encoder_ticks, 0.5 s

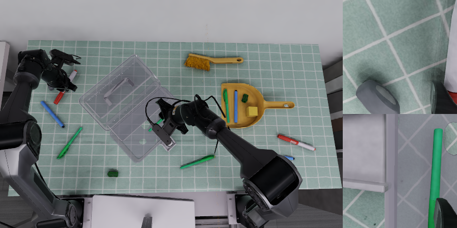R joints 36 109 -69 21 37 -113, 306 -14 61, 11 35 -93, 70 64 32, 20. L joints 7 127 -97 1 63 33, 434 358 23, -2 0 -100, -43 -90 1, 15. Camera 147 12 868, 21 -6 -98, -1 -100 6
2461,3291,1259,2283,2473,766,20,2129,3493,944,2054,2768,2420,15

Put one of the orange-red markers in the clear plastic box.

2384,3160,1319,2254,2586,818,19,2054,3316,1012,2072,2792,2369,0
